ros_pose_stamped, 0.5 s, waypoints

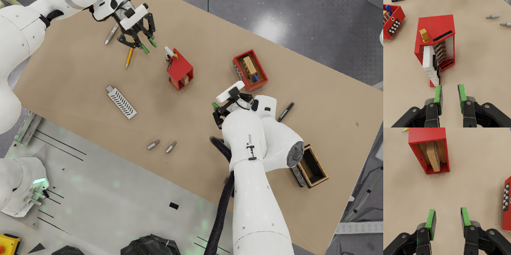R 513 -125 106, 27 64 -72, 90 -43 -4, 37. L 580 161 96, -29 -71 -64, -92 38 0, 24. Camera 275 -137 1181, 11 6 -99, 43 -90 0
right_pose: {position: {x: 0.5126, y: -0.1247, z: 0.1063}, orientation: {x: -0.786, y: -0.491, z: -0.307, w: 0.216}}
right_gripper: {position: 0.0369}
left_pose: {position: {x: 0.5796, y: 0.1606, z: 0.0955}, orientation: {x: 0.505, y: -0.753, z: 0.234, w: 0.352}}
left_gripper: {position: 0.0239}

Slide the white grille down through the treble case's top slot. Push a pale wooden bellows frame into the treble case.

right_pose: {position: {x: 0.4900, y: -0.2481, z: 0.1324}, orientation: {x: -0.844, y: -0.484, z: -0.181, w: 0.143}}
right_gripper: {position: 0.0800}
left_pose: {position: {x: 0.5185, y: 0.2080, z: 0.0791}, orientation: {x: 0.501, y: -0.759, z: 0.229, w: 0.347}}
left_gripper: {position: 0.0232}
